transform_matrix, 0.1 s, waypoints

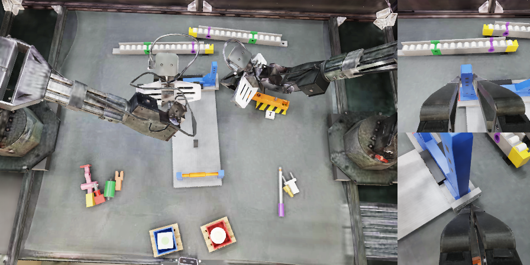R 176 -80 33, 31 68 -67, 91 -41 1, 0. L 162 70 102, 86 8 -50, 9 -100 -1, 14. Camera -209 -11 784, 29 0 -96, 3 -100 1
right matrix: 0.268 0.911 0.313 0.176 0.612 -0.412 0.675 -0.080 0.744 0.010 -0.668 0.033; gripper: 0.000
left matrix: 0.494 0.090 0.865 0.162 0.037 -0.996 0.082 0.070 0.868 -0.008 -0.496 0.102; gripper: 0.014

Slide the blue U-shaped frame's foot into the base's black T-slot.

right matrix: 0.275 0.909 0.312 0.176 0.618 -0.416 0.667 -0.080 0.736 0.009 -0.677 0.033
left matrix: 0.507 0.086 0.858 0.163 0.040 -0.996 0.077 0.063 0.861 -0.004 -0.509 0.103; gripper: 0.000
